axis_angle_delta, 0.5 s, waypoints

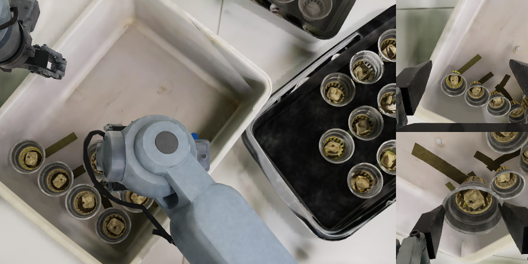R 270 92 173, -2 35 -94, -91 -38 -13, 56. L 348 243 215, 4 1 -100, 25 -97 0, 77. Camera 191 -98 1189, 17 7 -98, 39 -92 0

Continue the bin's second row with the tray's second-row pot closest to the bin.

right position: -0.7 0.4 -8.6; rotation: -0.95 -0.26 -0.15 4.3; gripper: 4.5
left position: 0.0 0.0 0.0; rotation: 0.47 -0.64 -0.60 0.1; gripper: 7.6
